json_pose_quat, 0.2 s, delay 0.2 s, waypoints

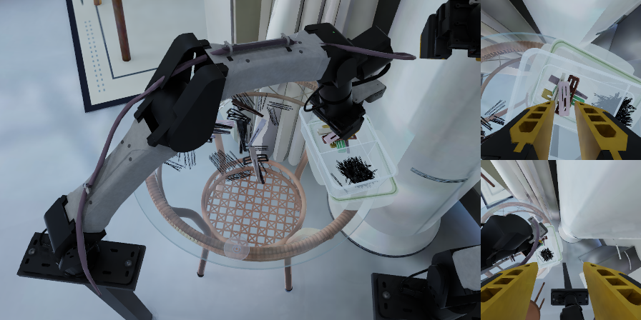R 275 -255 309, 46 -2 -89, 2 -100 3, 60. L 323 -140 58, 18 -26 -95, -74 -67 4, 26. Camera -199 1 695, 54 7 -84, 12 -99 0
{"right": {"position": [0.275, -0.255, 0.309], "rotation": [0.012, 0.972, 0.011, 0.235], "gripper": 0.060}, "left": {"position": [0.323, -0.140, 0.058], "rotation": [0.081, 0.903, -0.399, 0.137], "gripper": 0.026}}

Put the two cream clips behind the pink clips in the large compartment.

{"right": {"rotation": [0.012, 0.971, 0.010, 0.238]}, "left": {"position": [0.327, -0.109, 0.140], "rotation": [0.112, 0.895, -0.386, 0.192]}}
